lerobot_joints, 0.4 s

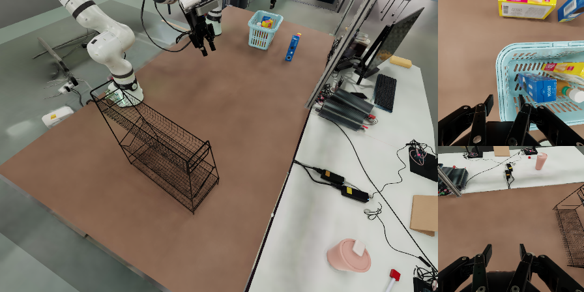R joints 6 -40 17 -149 -7 140 33, 441 -374 379, 52 -7 -85, -12 -99 0, 58. L joints 22 -9 10 -135 -6 124 33, 406 766 229, 3 -11 -99, 5 -99 11, 55. Camera 860 -1146 865, -22 54 -81, 88 47 7
{"right_j1.pos": 5.8, "right_j2.pos": -39.9, "right_j3.pos": 17.2, "right_j4.pos": -149.4, "right_j5.pos": -6.8, "right_j6.pos": 140.2, "right_j7.pos": 33.4, "right_grip.pos": 65, "left_j1.pos": 22.3, "left_j2.pos": -9.3, "left_j3.pos": 9.7, "left_j4.pos": -135.0, "left_j5.pos": -5.6, "left_j6.pos": 124.4, "left_j7.pos": 33.4, "left_grip.pos": 61}

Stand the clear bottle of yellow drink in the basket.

{"right_j1.pos": 5.8, "right_j2.pos": -39.9, "right_j3.pos": 17.2, "right_j4.pos": -149.4, "right_j5.pos": -6.8, "right_j6.pos": 140.2, "right_j7.pos": 33.4, "right_grip.pos": 65, "left_j1.pos": 22.8, "left_j2.pos": -16.8, "left_j3.pos": 6.5, "left_j4.pos": -127.9, "left_j5.pos": -3.0, "left_j6.pos": 109.6, "left_j7.pos": 26.5, "left_grip.pos": 62}
